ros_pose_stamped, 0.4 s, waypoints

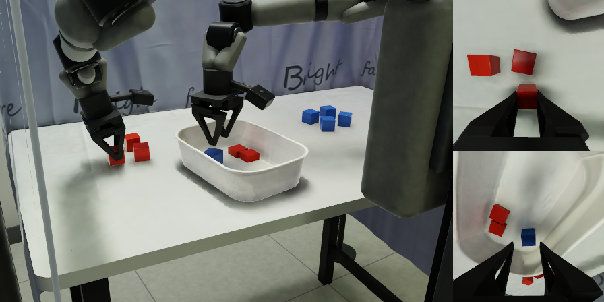R 350 130 69, -1 0 -100, -53 85 0, 47. L 471 305 27, -3 -25 -97, -99 10 0, 29. Camera -378 548 390, 79 -47 -39, -51 -86 0
right_pose: {position: {x: 0.3499, y: 0.1301, z: 0.0693}, orientation: {x: 0.274, y: -0.962, z: 0.000, w: 0.004}}
right_gripper: {position: 0.0473}
left_pose: {position: {x: 0.4706, y: 0.3050, z: 0.0273}, orientation: {x: 0.664, y: -0.737, z: 0.085, w: 0.094}}
left_gripper: {position: 0.0292}

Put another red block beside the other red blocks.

right_pose: {position: {x: 0.3511, y: 0.1305, z: 0.0680}, orientation: {x: 0.274, y: -0.962, z: -0.001, w: 0.000}}
right_gripper: {position: 0.0477}
left_pose: {position: {x: 0.4701, y: 0.3065, z: 0.0260}, orientation: {x: 0.664, y: -0.738, z: 0.082, w: 0.092}}
left_gripper: {position: 0.0179}
